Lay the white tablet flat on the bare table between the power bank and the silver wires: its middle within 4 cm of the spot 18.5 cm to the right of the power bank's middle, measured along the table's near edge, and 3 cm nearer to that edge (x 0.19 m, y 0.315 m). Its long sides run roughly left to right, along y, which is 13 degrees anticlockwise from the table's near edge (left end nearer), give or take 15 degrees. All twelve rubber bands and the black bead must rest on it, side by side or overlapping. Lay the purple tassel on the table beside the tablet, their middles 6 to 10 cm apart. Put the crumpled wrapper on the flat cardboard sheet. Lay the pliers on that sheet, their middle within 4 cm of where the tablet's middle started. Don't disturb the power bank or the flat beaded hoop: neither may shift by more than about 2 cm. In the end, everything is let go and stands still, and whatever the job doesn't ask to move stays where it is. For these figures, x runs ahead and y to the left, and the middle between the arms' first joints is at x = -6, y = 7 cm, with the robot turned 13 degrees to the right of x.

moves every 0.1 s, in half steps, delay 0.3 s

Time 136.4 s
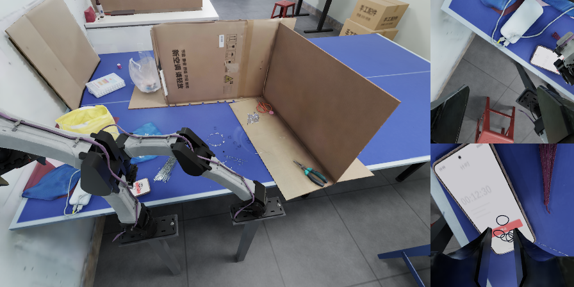C548 R410689363467594502505500600027 L367618333461583539571500571087

R492474498503500507500
R488442499503500513510
R485414501506500520510
R485416501504500519506
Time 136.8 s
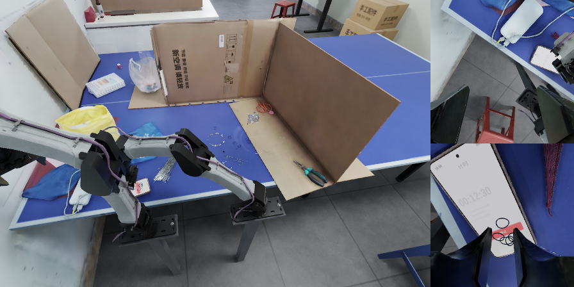C548 R410691363468595501504500600027 L367618333461583539571500571087

R485416501504500519500
R486424499504500517500
R488430499504500517500
R488434499505500515500
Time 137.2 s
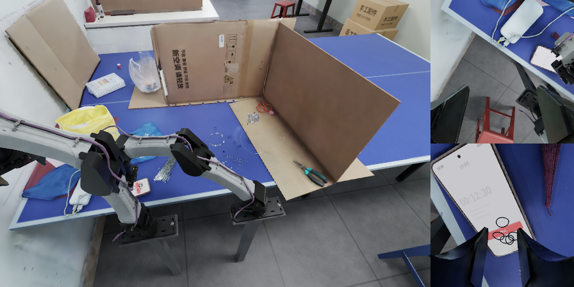C548 R410689363467594501504500600036 L367618333461583539571500571087

R490434500503500515500
R490438500503500513500
R492454500502502511500
R496476501501502506500
